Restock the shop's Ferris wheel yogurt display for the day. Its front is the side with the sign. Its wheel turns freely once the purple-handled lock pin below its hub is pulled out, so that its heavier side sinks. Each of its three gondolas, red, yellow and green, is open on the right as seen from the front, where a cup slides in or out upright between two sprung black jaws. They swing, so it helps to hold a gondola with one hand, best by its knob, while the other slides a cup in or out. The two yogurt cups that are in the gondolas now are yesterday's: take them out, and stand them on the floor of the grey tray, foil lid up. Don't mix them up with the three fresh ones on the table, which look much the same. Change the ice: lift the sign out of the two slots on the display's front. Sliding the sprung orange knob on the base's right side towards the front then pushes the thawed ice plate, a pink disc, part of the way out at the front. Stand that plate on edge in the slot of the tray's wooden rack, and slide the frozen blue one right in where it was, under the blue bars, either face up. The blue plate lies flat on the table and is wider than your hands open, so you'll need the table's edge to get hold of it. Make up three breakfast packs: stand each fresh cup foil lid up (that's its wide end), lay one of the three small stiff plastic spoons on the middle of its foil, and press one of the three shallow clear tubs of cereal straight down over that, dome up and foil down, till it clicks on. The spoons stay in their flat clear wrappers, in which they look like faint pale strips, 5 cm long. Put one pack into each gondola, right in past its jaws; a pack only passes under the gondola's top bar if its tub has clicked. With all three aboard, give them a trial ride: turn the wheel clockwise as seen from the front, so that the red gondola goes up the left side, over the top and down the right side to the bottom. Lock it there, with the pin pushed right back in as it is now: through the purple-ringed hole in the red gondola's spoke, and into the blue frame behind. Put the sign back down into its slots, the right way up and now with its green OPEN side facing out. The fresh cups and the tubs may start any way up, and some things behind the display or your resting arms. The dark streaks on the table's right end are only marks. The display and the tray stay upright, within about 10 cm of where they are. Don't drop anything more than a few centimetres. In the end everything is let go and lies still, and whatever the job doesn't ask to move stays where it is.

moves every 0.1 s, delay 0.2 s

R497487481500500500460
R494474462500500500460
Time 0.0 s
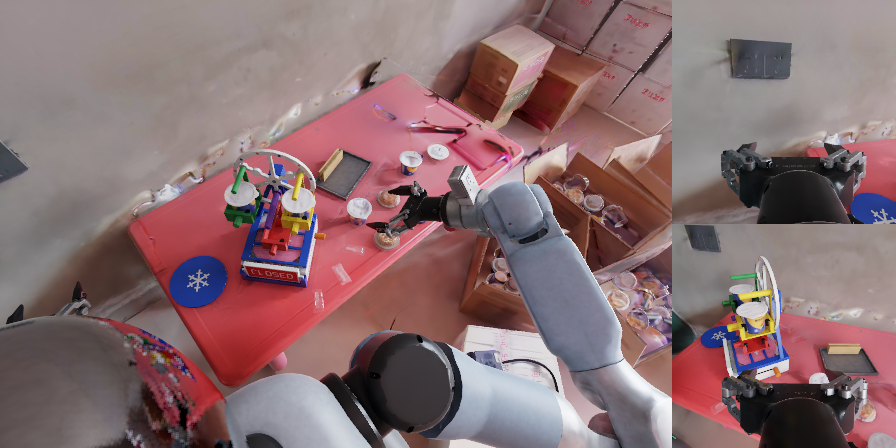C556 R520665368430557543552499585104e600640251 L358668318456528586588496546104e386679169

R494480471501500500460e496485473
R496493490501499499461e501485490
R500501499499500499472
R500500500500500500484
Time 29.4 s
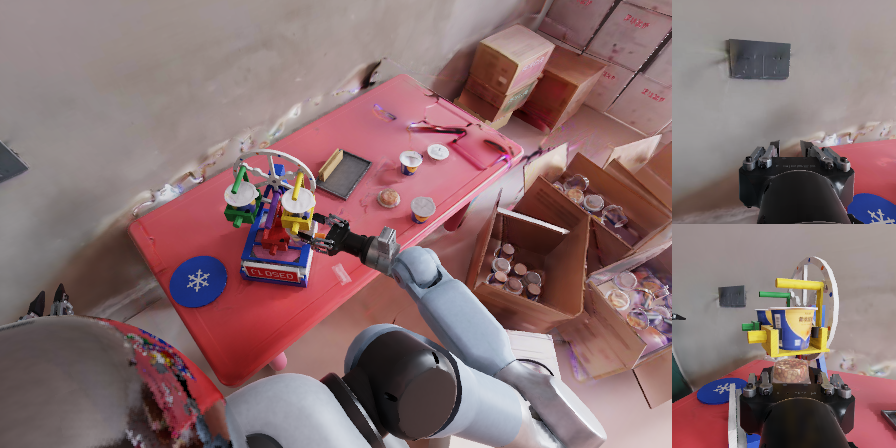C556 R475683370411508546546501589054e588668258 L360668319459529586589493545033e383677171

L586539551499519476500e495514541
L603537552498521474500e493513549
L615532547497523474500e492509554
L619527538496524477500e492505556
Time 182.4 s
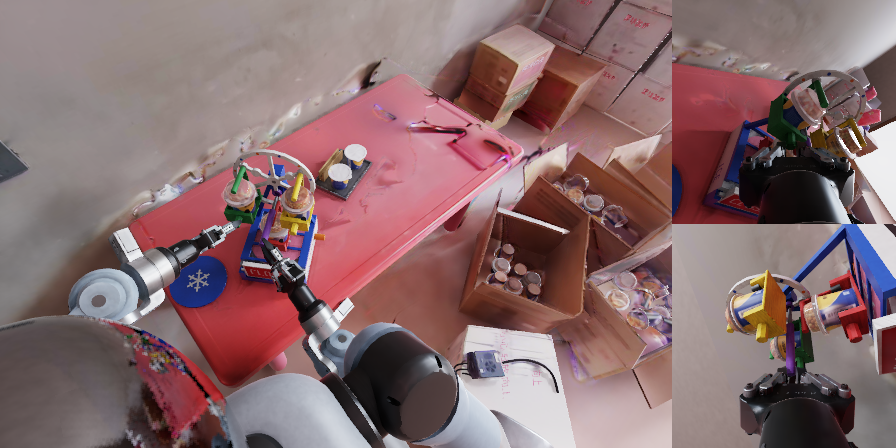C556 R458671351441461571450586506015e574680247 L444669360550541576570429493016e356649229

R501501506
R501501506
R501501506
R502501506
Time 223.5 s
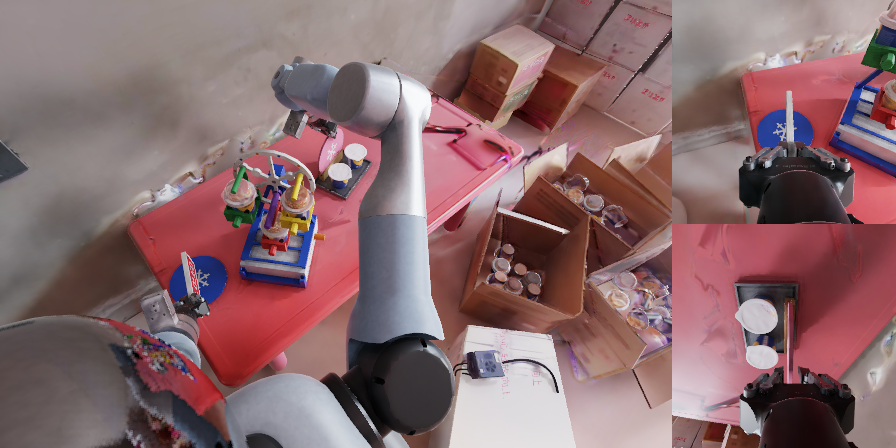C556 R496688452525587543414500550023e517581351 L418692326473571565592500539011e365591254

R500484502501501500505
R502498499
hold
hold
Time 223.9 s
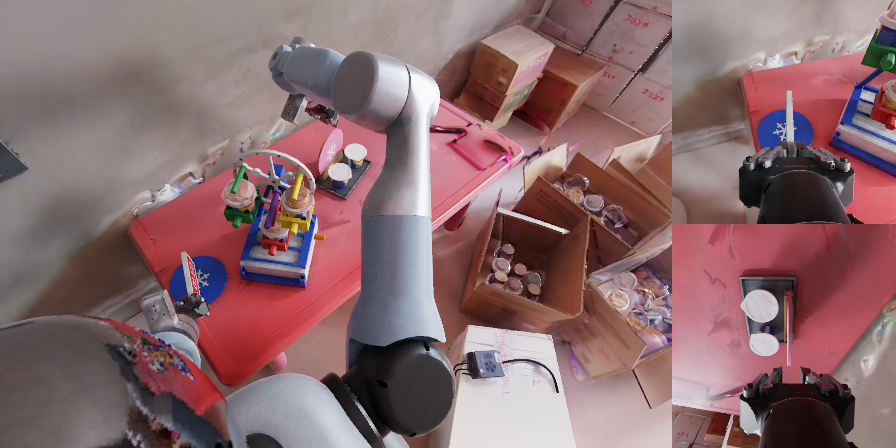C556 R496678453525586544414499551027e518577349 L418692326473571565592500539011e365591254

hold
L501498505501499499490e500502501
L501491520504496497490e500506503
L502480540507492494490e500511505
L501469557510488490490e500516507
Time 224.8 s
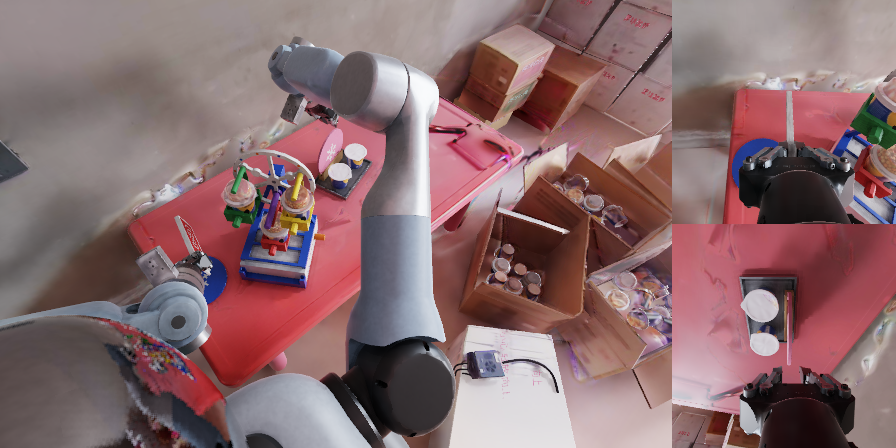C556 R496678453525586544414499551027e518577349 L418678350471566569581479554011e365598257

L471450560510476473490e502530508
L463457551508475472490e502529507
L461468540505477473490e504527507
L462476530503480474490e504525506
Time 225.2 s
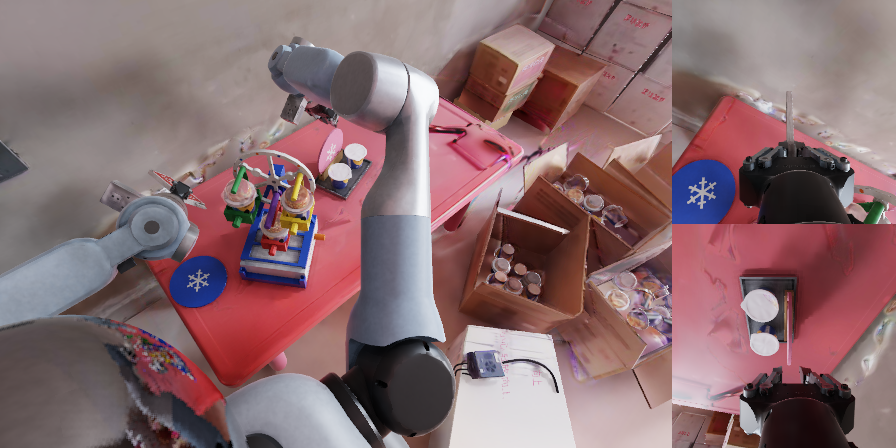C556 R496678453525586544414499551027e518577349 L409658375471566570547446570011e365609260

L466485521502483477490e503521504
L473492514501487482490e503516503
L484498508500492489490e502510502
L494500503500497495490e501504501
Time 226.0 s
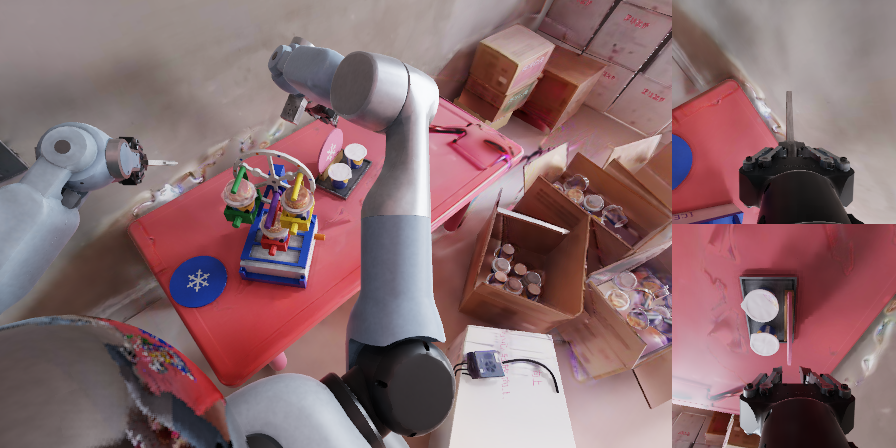C556 R496679453525586544414499551027e519577349 L392649387478573564499434575011e367620262

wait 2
R488502496500499505500e504498499
R456504487500499517500e513494497
R414498474499498532500e522491494
R379479461499498543500e530488491
R365452451500499548500e536488489
R367425442500499550500e539490487
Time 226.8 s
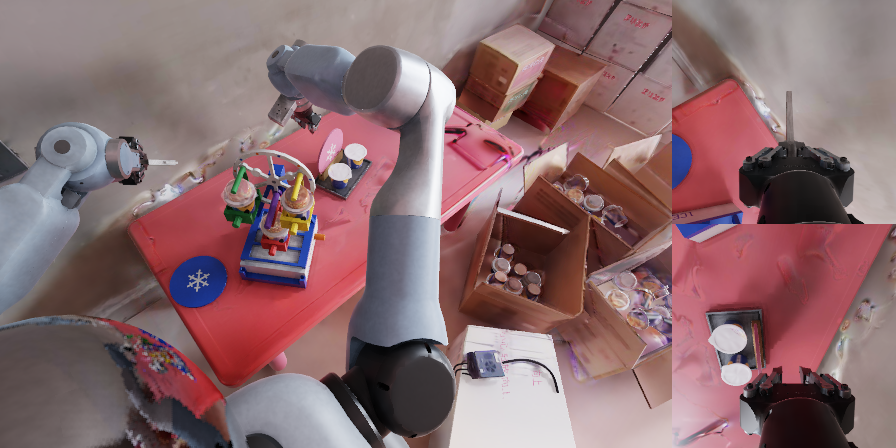C556 R473678446496590543419472551027e525575347 L392649387478573565499434575011e367620262

R385407438500499547500e538492486
R413404441499500539500e534495487
R441419449499500529500e526497490
R467448466500500517500e516499493
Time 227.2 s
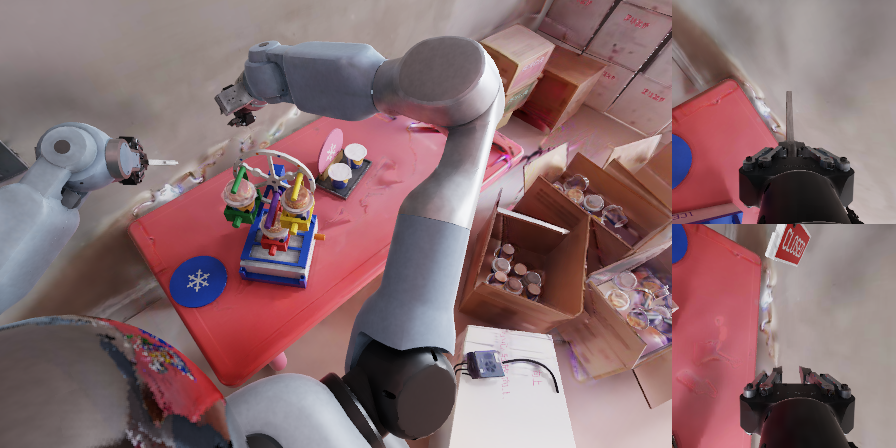C556 R425648425441568544456427552027e539572343 L392649387478573565499434575011e367620262

R487480484500499507500e507500497
R496495495
hold
R499498499
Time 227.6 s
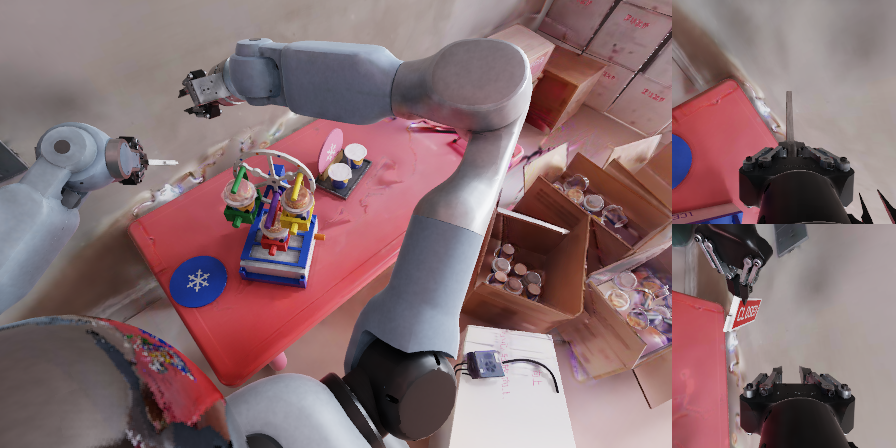C556 R413631414428554543472420553027e545571340 L392649387478573565499434575011e367620262

R499498499
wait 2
R495500495499501502500e500501501
R486505483496502506500e499506504
R476513467492504509500e499513508
R473522454489506511500e499518511
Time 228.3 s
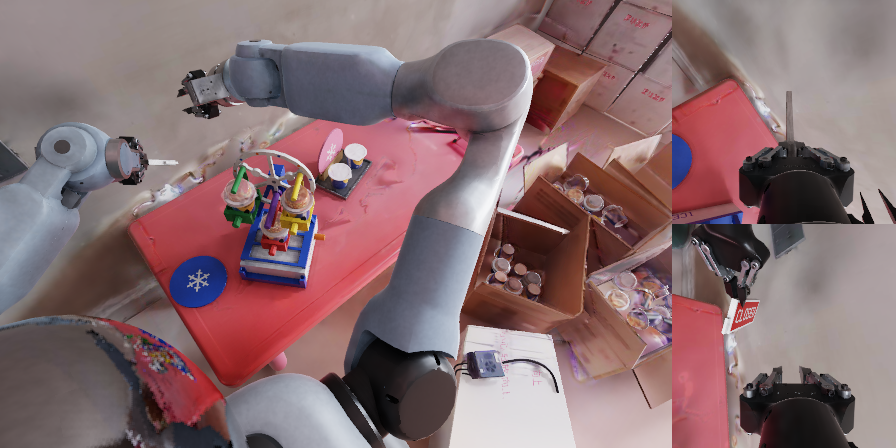C556 R411630413427552544475420554027e546572341 L392649387478573565499434575011e367620262

R476525446488507511500e500521512
R485529445488507508500e501522511
R493527448489506505500e501521509
R499523457492505502500e501517507
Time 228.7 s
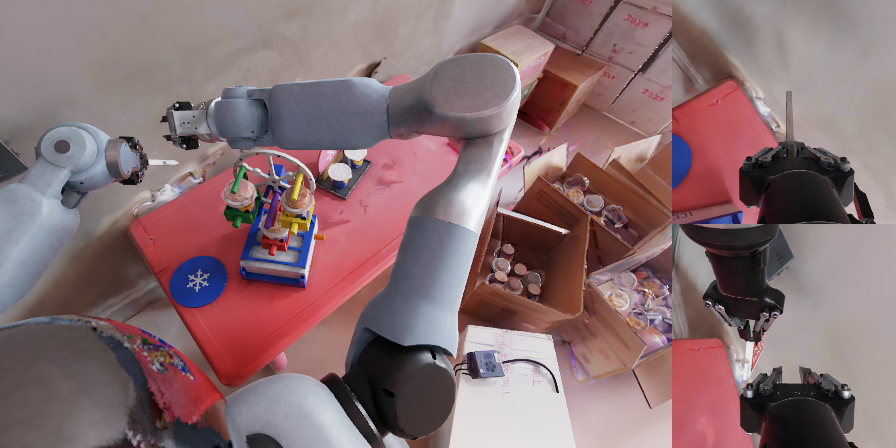C556 R403637397424547545495426567027e546578344 L392649387478573565499434575011e367620262

R501514472495503500500e501511504
R500506486e500505502
R499500497
hold
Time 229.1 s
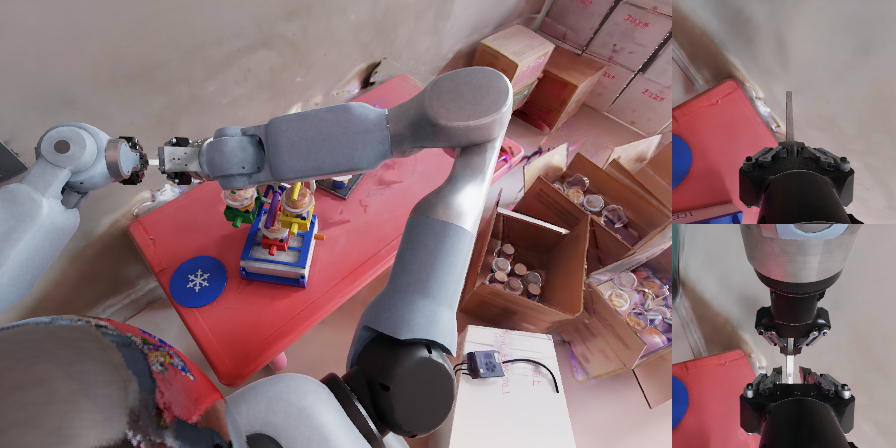C556 R403645383426550545501434575027e546584347 L392649387478573565499434575011e367620262

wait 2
R498502502
R496503503
R494503504
R494503504e490487498
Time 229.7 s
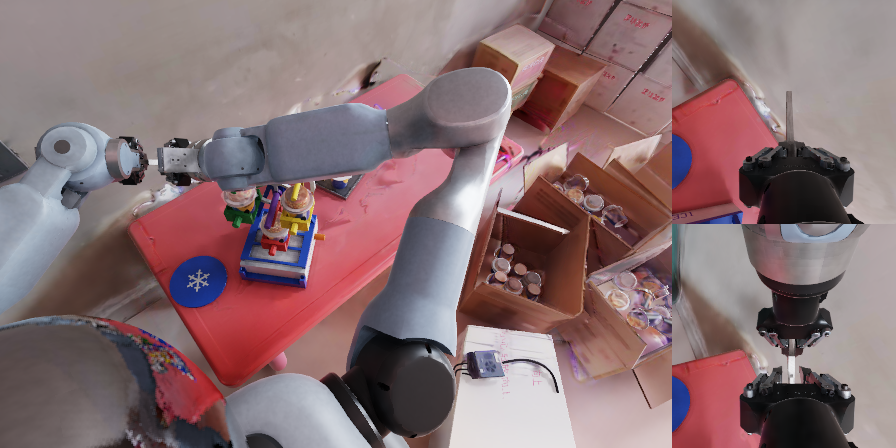C556 R402646383426550545501434575027e545584347 L392649387478573565499434575011e367620262

R495502504e490485497
R497501505
R497501505
R497502503
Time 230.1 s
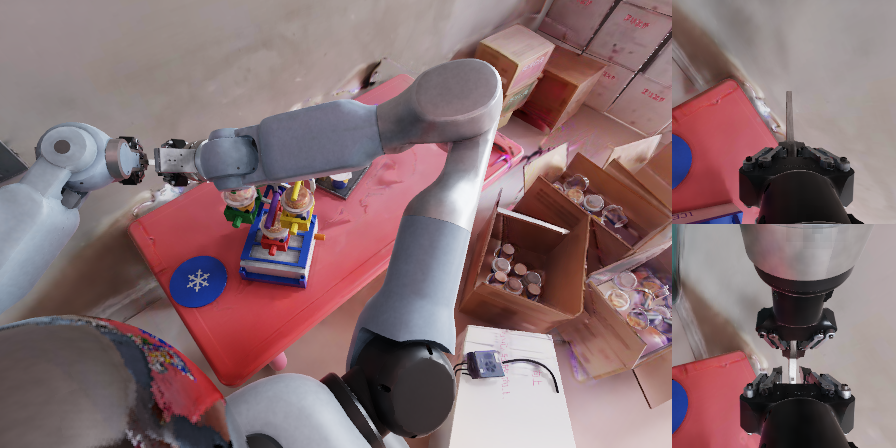C556 R400647384426550545501434575027e542581347 L392649387478573565499434575011e367620262

R497503503e492490498
R496503503e491488497
R497501504
R497502505
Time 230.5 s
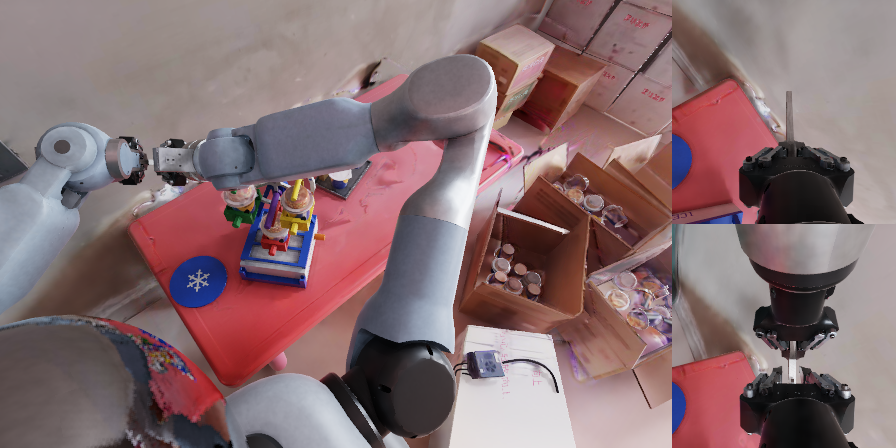C556 R399648385426550545501434575027e540579347 L392649387478573565499434575011e367620262

R496502504
R496503503
R497502503e493493498
R498501502500500501472e495493498
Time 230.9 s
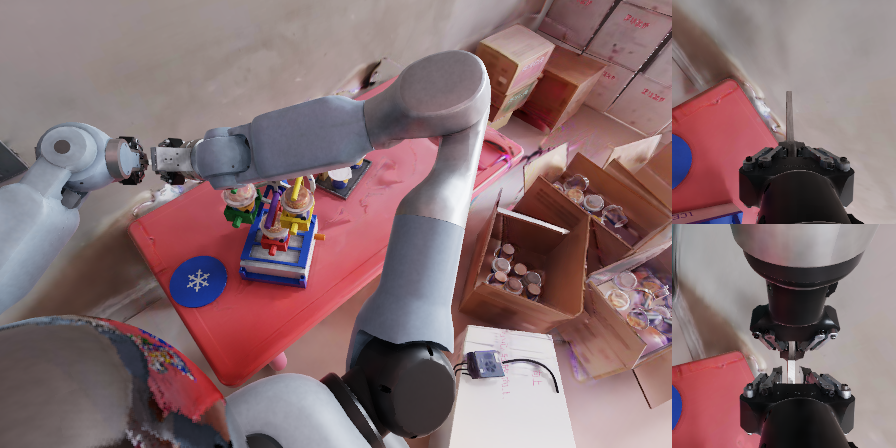C556 R397648386426550545501434575027e538578347 L392649387478573565499434575011e367620262

R500499502501500500472
R501500501500500500482
R500500500500500500490
R500500500500500500490
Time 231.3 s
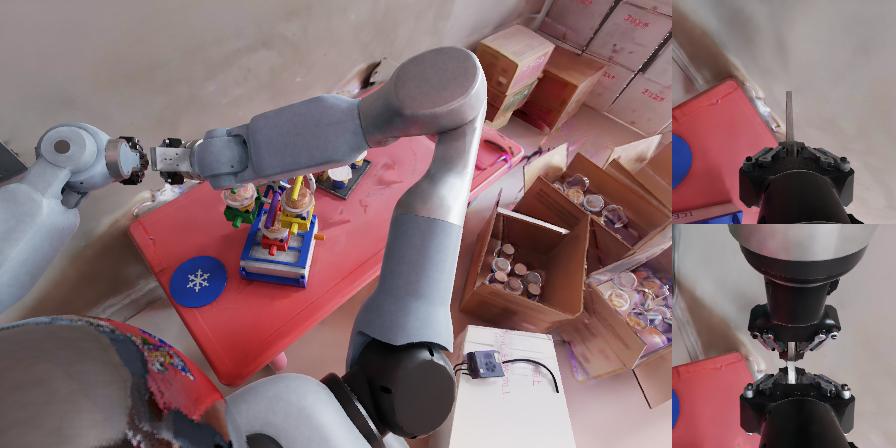C556 R397649387426549545502434575011e536576346 L392649387479573565499434575011e367620262

R500500500500500500490
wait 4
L500500500500500500516
L500500500500500500516
L500500500500500500514
hold
L505483485e497498496
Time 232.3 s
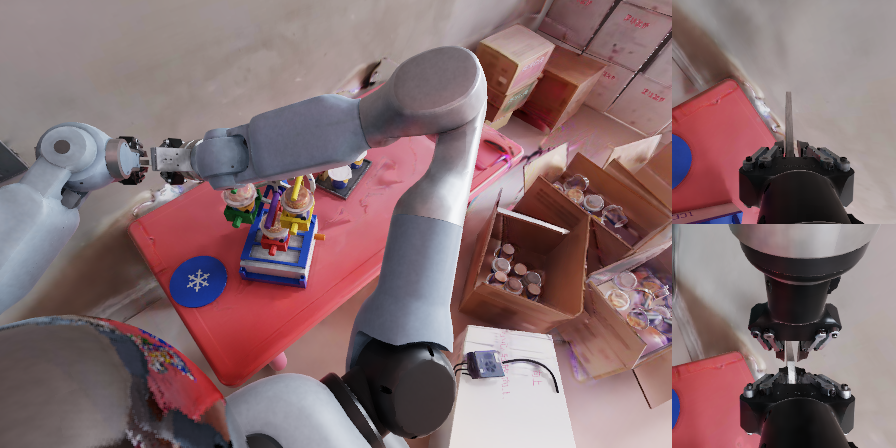C556 R397649387426549545502434575011e536576346 L392649387478573565499434575023e366620262

L510466469e492489490
L515453463
L516453462
L510471478
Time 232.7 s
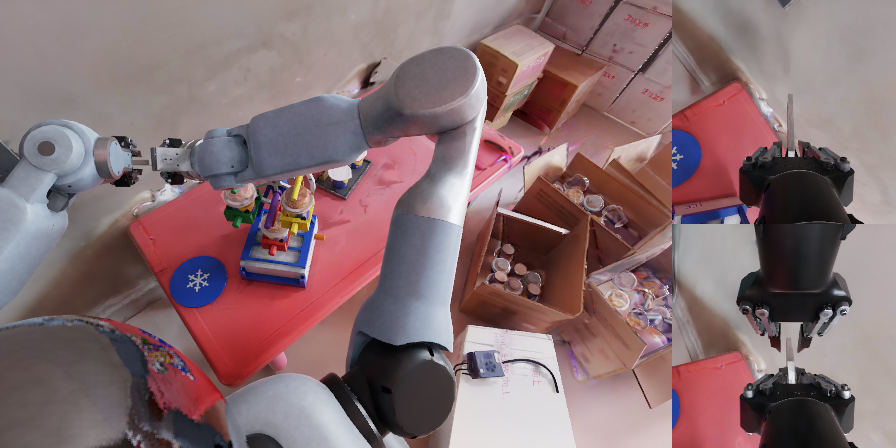C556 R397649387426549545502434575011e536576346 L394641379478574564499434575025e365618260

L505489494
L501502499
L501502499
L501502499
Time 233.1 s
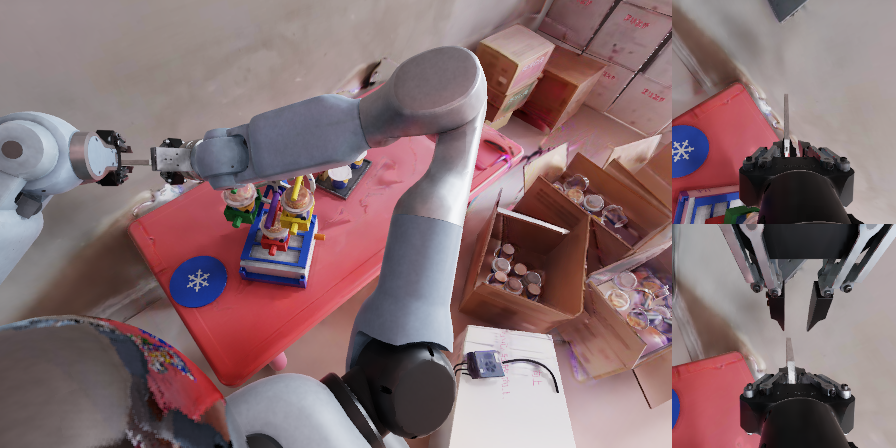C556 R397649387426549545502434575011e536576346 L397631372478573565500433574025e362612257

L501502499
L501502499
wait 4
L495507503500502504500e499502498
L486528510501508512500e494510492
L482556515501517520500e489520484
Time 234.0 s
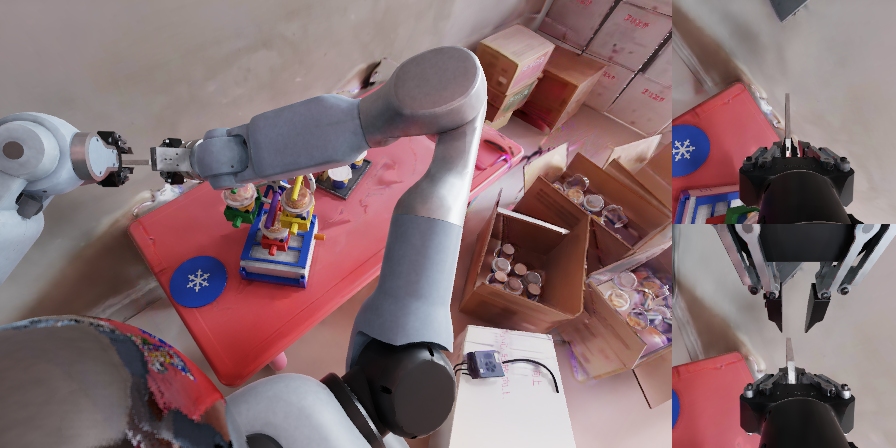C556 R397649387426549545502434575011e536576346 L397632372478573565500434575025e362613256

L492583510498525523500e486526478
L510597499495530519500e487526477
L522592488493528512500e490522479
L519565485494519506500e494515485
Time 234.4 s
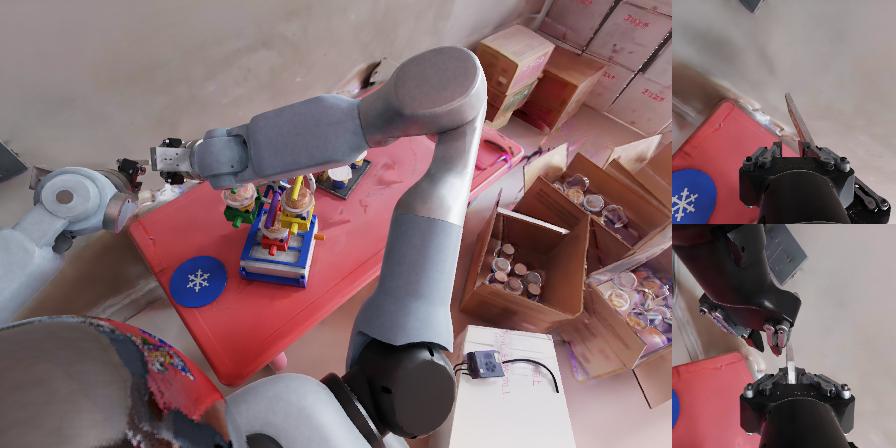C556 R397649387426549545502434575011e536576346 L393655377479566572538438568025e358619250

L510527492498508502500e497506494
L502504499
L500498501
L499498501
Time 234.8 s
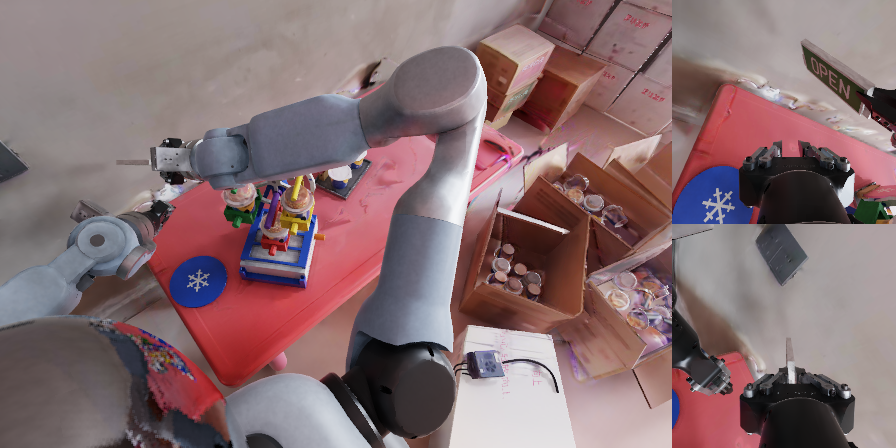C556 R397649387426549545502434575011e536576346 L399677373489569571557446562025e356625245

L499498501
L499498501
L499498501
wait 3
L501499503500502502500e501498502
L504499510503505505500e502496504
L508499519506510508500e503493507
L513503524507516512500e504491509
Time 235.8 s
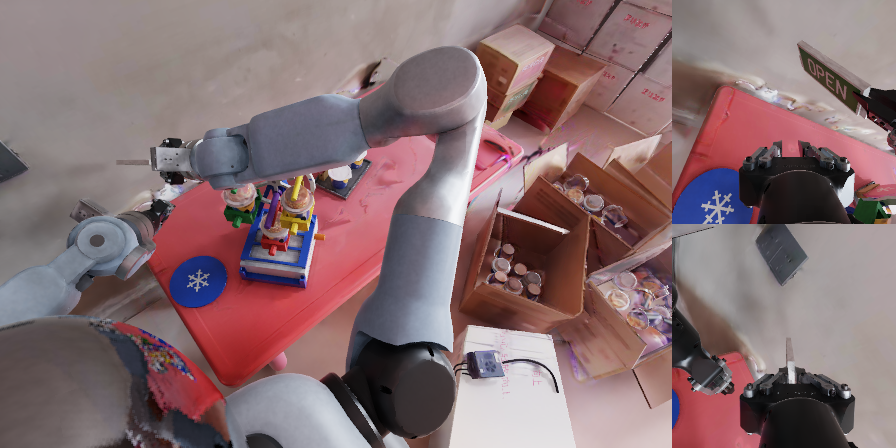C556 R397649387426549545502434575011e536576346 L400676375489568573560446559025e356624245

L517505526507520516500e505488511
L524512523506524518500e507485513
L529520516505528519500e507483514
L530531506502530520500e508482513
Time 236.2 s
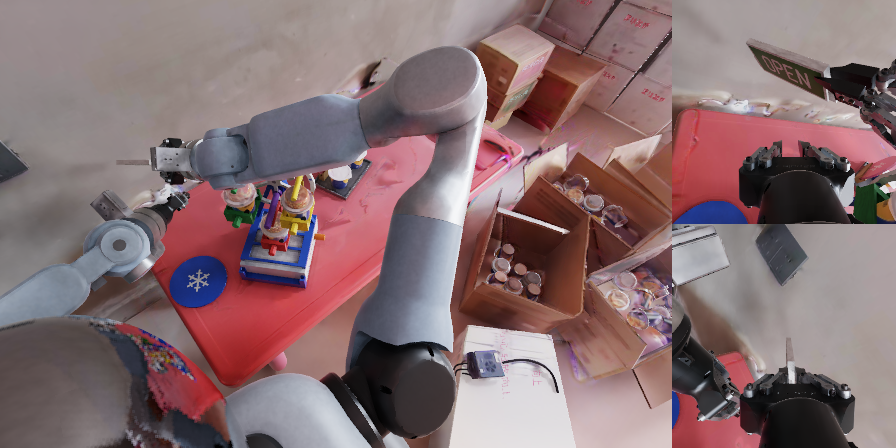C556 R397649387426549545502434575011e536576346 L407676384498558582582454535025e358620249

L527543494497531520500e509482514
L520550483493531519500e510481514
L508554474491528519500e510481512
L497555468489524518500e509483511
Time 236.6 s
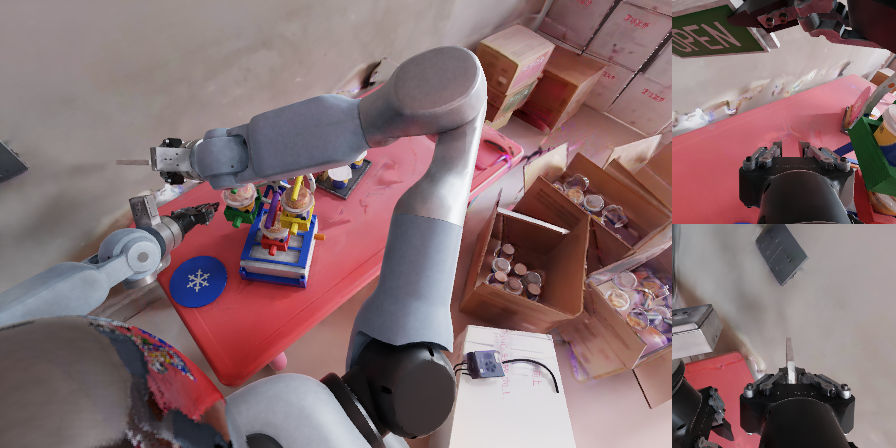C556 R397649387426549545502434575011e536576346 L421689384520559578597479492025e361613255

L490551465487521516500e509485510
L483541468488516513500e508487508
L482529475491511510500e506490506
L487518485494506506500e504494504
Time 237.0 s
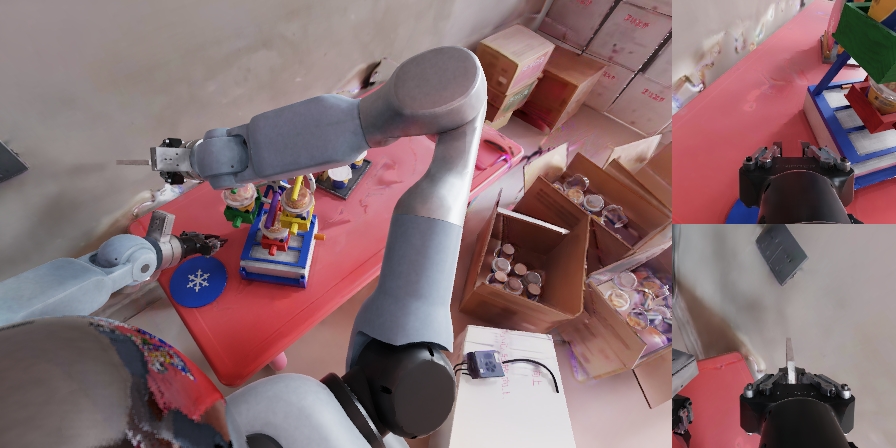C556 R397649387426549545502434575011e536576346 L422710371529576558591497460025e364607259

L494507495497502502500e502498502
L497501500
L498500501
hold
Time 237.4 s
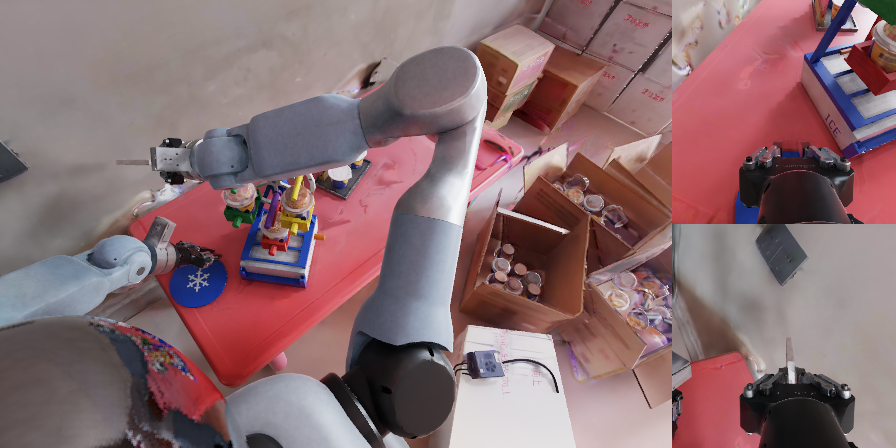C556 R397649387426549545502434575011e536576346 L418716365528582550588499452025e366605260

hold
hold
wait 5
L500503500500500500515
L500506501500500500515
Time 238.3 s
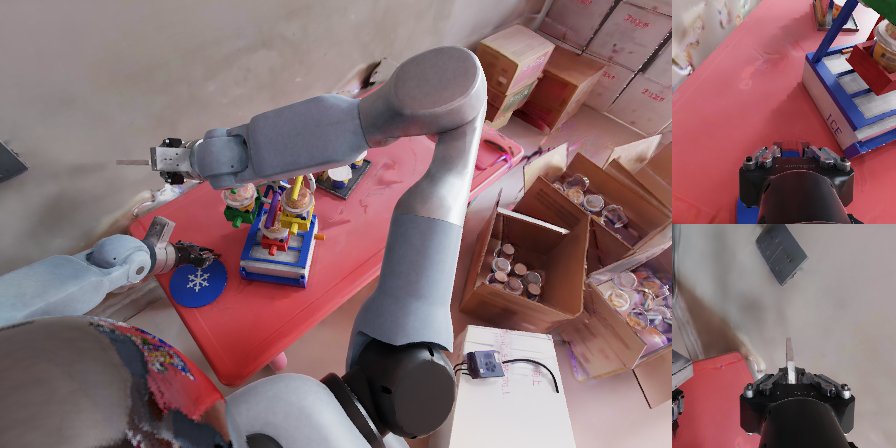C556 R397649387426549545502434575011e536576346 L417716365528582550588499453026e366605260

L500508501500500500510
L500508501
L500508500
L500506500
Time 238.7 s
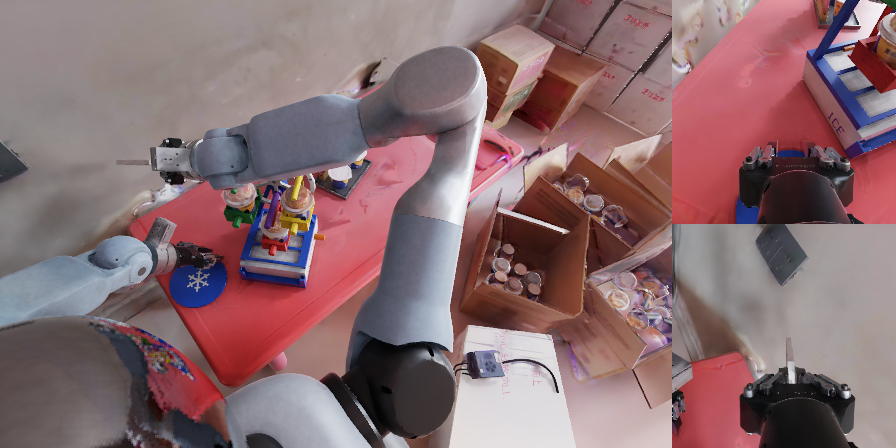C556 R397649387426549545502434575011e536576346 L417718366527582550588500453039e366606261

L500505500
L501503501
L501504500e497508498
L500503500e497508497
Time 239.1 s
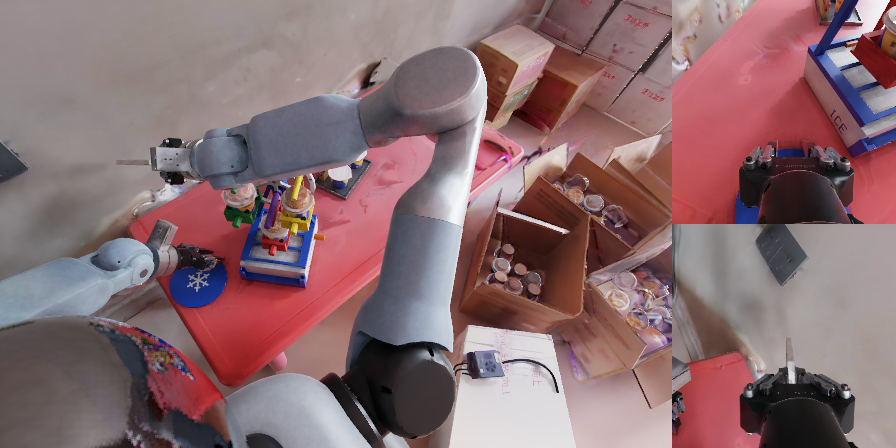C556 R397649387426549545502434575011e536576346 L417720366527582550588500453039e366607261

L500503500
L499503501
L499503501
L500500500
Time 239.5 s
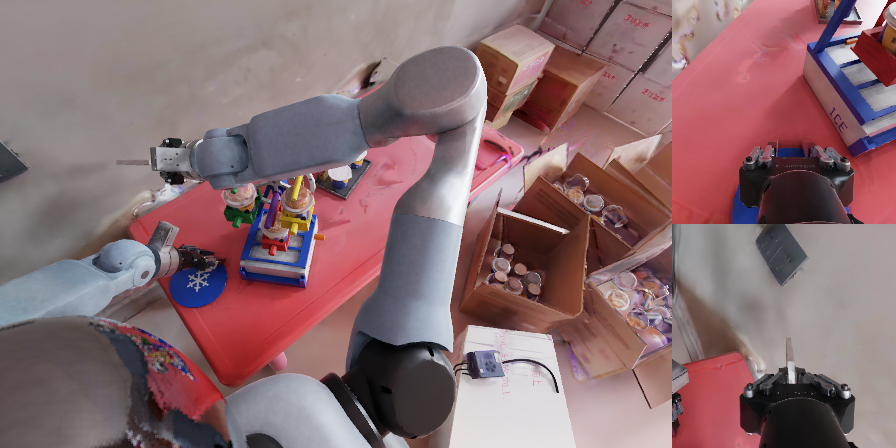C556 R397649387426549545502434575011e536576346 L417721366528582550588499452039e366609261

L500500500
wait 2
L499500498
L498500495
L491500483
L485501472
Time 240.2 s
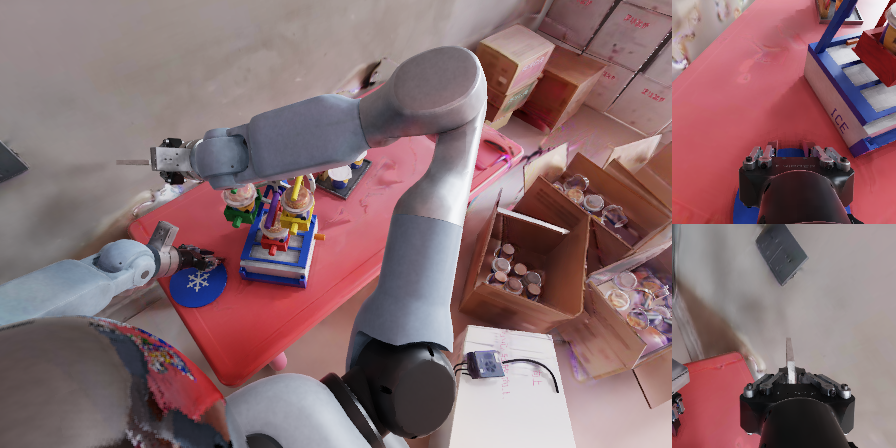C556 R397649387426549545502434575011e536576346 L417721366528582550588499453039e365609260

L488501478
L491502479
L491500479
L489501478
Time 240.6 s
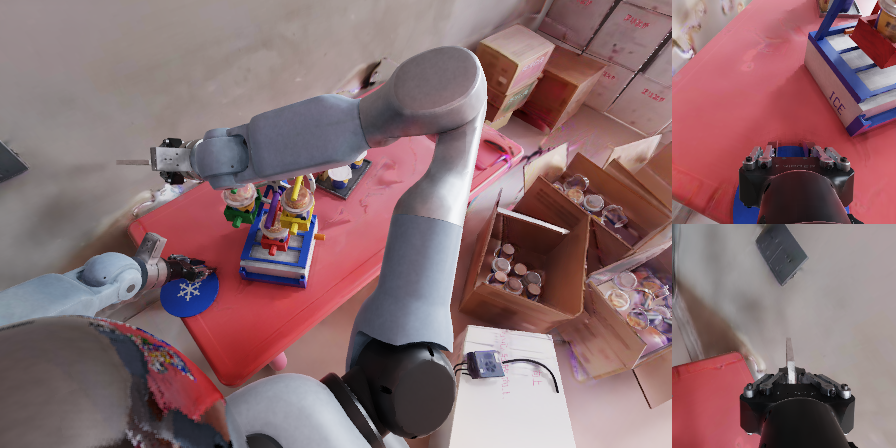C556 R397649387426549545502434575011e536576346 L412721358527582550588500453039e361608254

L495502485
L499502493
L500501498
L501489500
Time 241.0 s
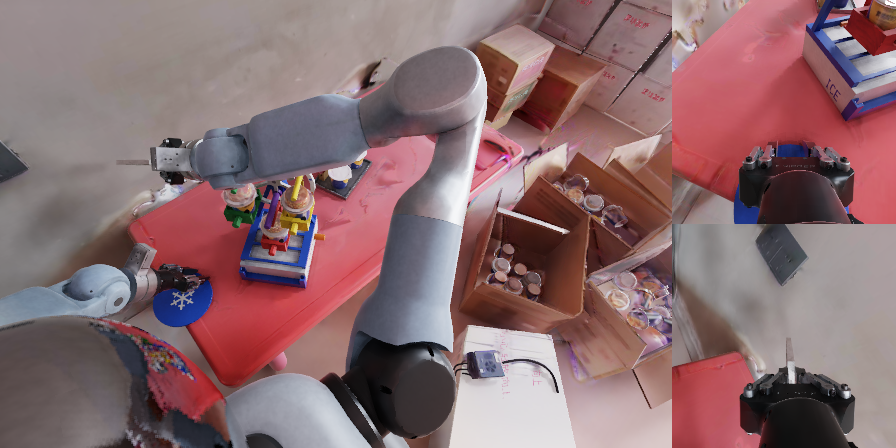C556 R397649387426549545502434575011e536576346 L409721352527582550588500453039e358606249

L502477502
L503480504500502494491
L504491503500504489491
L496499502500504487493
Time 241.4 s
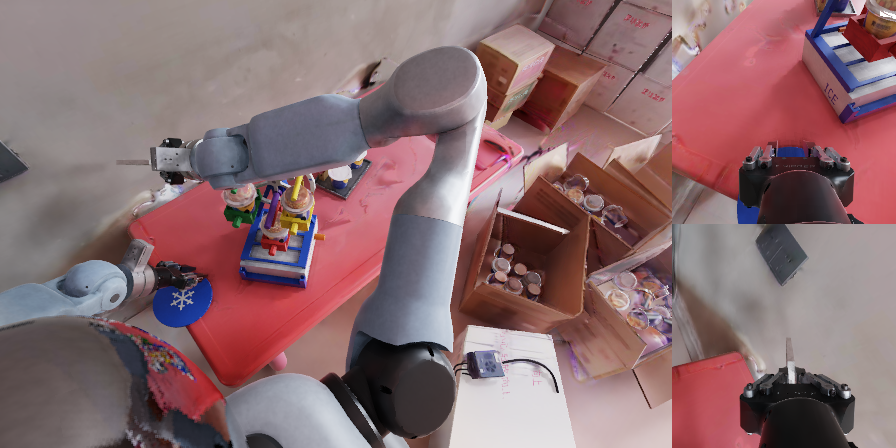C556 R397649387426549545502434575011e536576346 L410716352529582549588498452038e358604248

L497499503500504487500
L495500504499503487500
L497500504499504487500
L496500504500502492500
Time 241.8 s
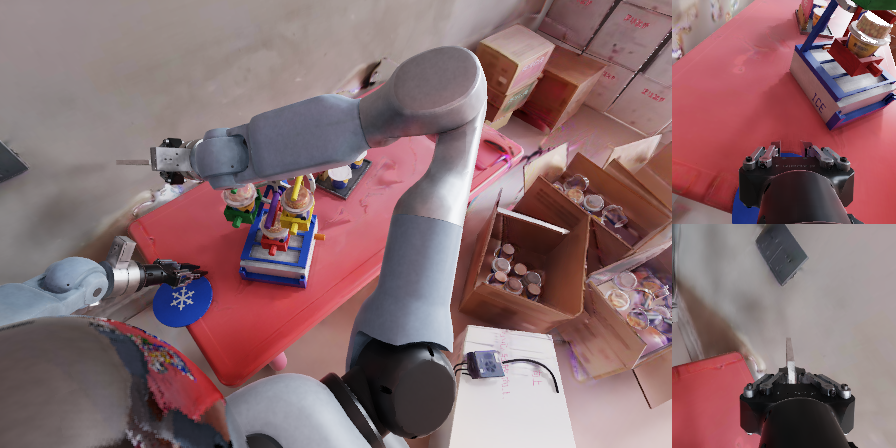C556 R397649387426549545502434575011e536576346 L411715352547575546582481446031e357607247

L496501504
L500499502
hold
hold
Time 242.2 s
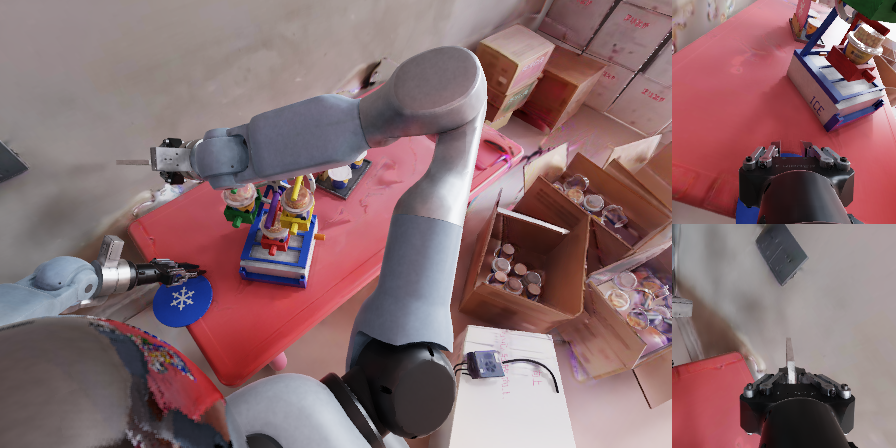C556 R397649387426549545502434575011e536576346 L410715353555571544579474444031e357611247

hold
hold
L504499500500499498500e499503498
L513499498500498493500e497511495
L524499496499496486500e495523491
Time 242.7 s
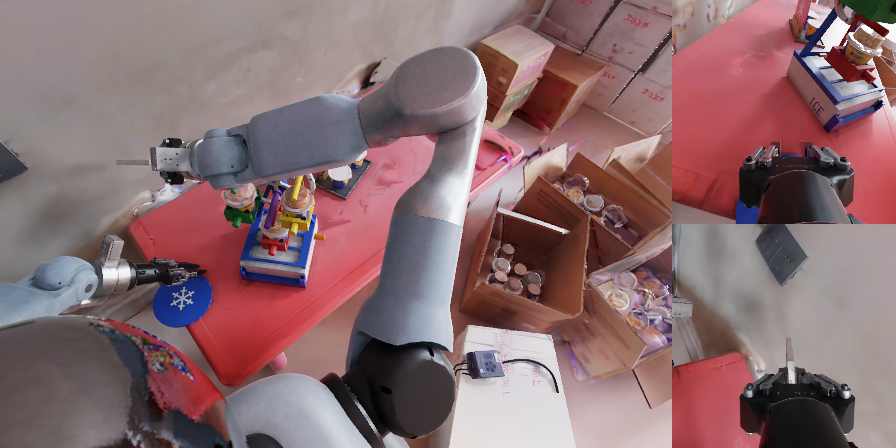C556 R397649387426549545502434575011e536576346 L410715353556570544578473444031e357612247

L533497493498494478500e493535486
L536493493497491473500e493545480
L531488493497489469500e494551473
L523482493497487465500e497555466
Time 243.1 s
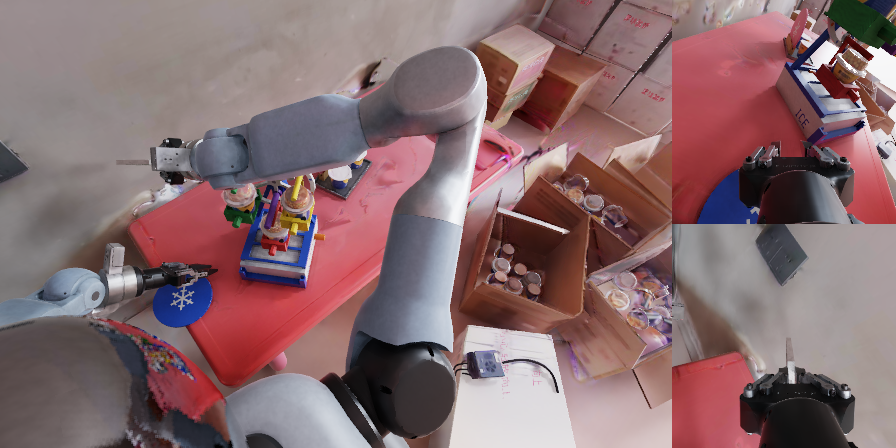C556 R397649387426549545502434575011e536576346 L420713352567556548574455450031e355622242

L507480494498484464500e500556459
L489480493498482464500e504554453
L471482491499480465500e507550448
L454487487499478467500e510544445
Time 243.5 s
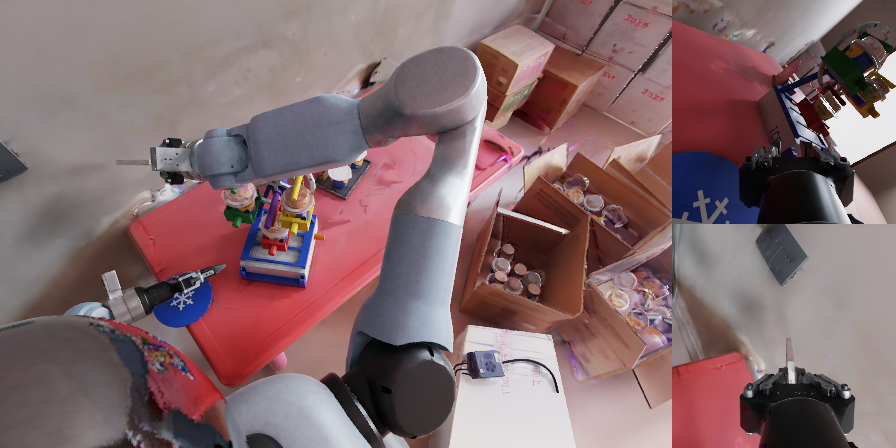C556 R397649387426549545502434575011e536576346 L425705350575521562551422465031e354643228

L441493481499477471500e513536443
L433497475500478474500e514528444
L430501471501479478500e515521448
L432506468500480482500e514514453
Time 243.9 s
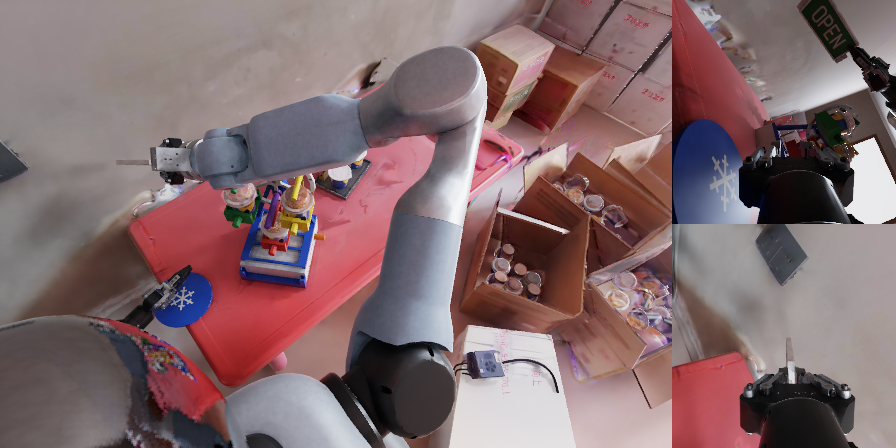C556 R397649387426549545502434575011e536576346 L405699345555491583521405476031e358659207

L438508467500482486500e512507458
L449506469500486489500e510504466
L463504475500490492500e508501475
L479501485500494496500e504500485
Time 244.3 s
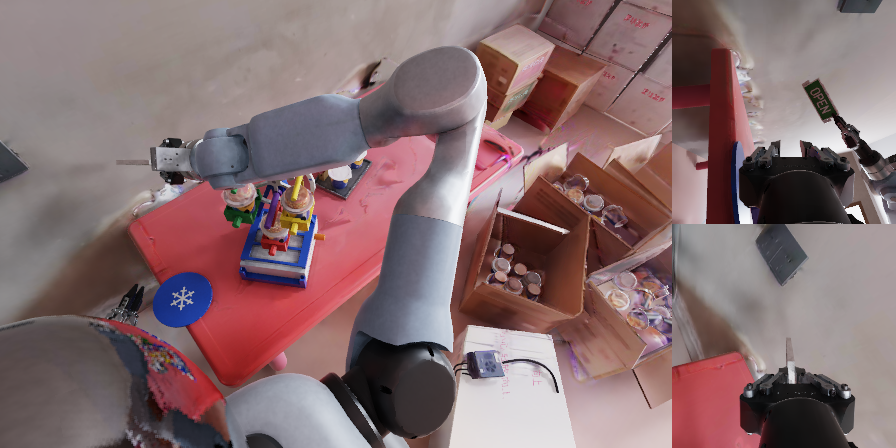C556 R397649387426549545502434575011e536576346 L379701332527480594503403478031e363665190

L494500494e502500494
hold
hold
hold
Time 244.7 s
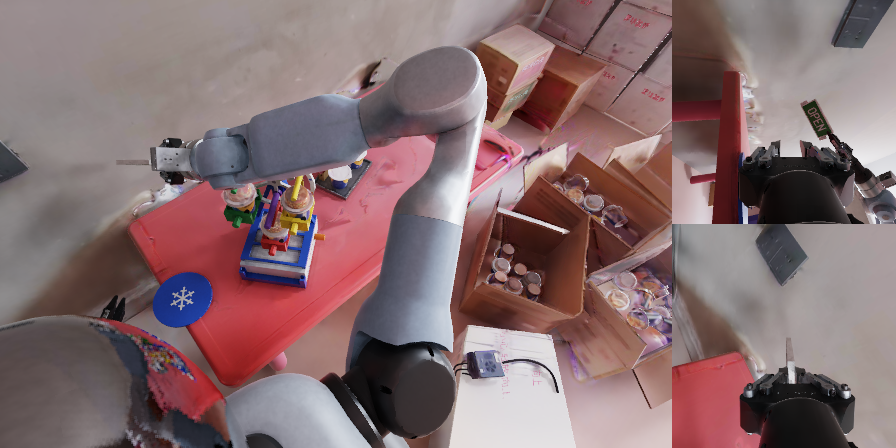C556 R397649387426549545502434575011e536576346 L371701327518478596500402478031e365665183

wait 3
L518522489493504500500e503499491
L551562464480512501500e507497475
L561571453477514501500e509495471
L534537472488508499500e505497484
L508504494
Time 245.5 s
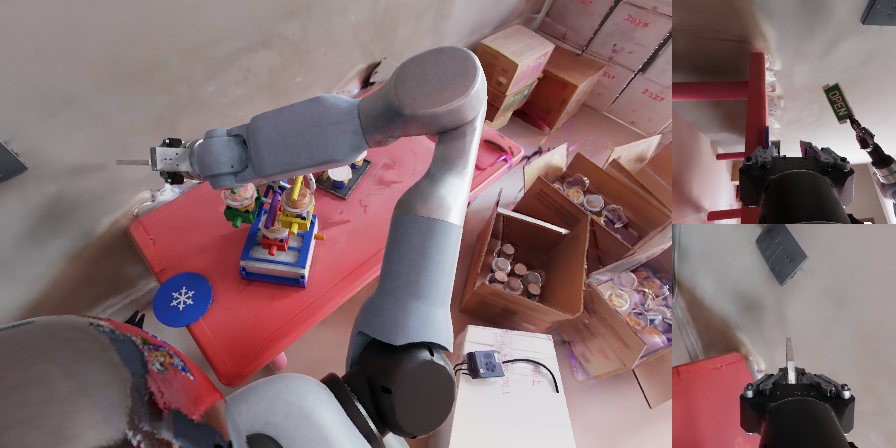C556 R397649387426549545502434575011e536576346 L383716318528495596500400495031e367664179

L499497502
hold
hold
L504499515
